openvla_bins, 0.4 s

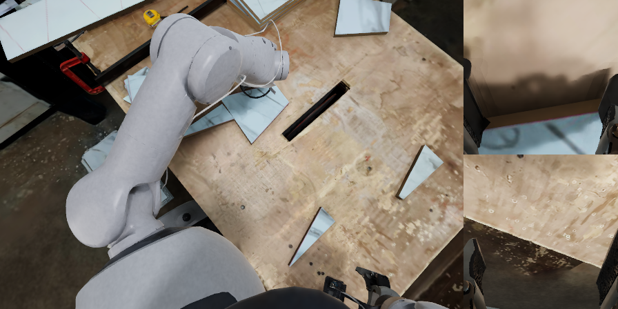R 326 343 539, 9 27 96, 30 -93 23, 95. L 91 -277 834, -4 -15 99, 100 -7 3, 92. Camera 755, 0 -24 -97

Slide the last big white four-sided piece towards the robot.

128 128 128 128 128 128 201 133 135 126 128 130 137 196
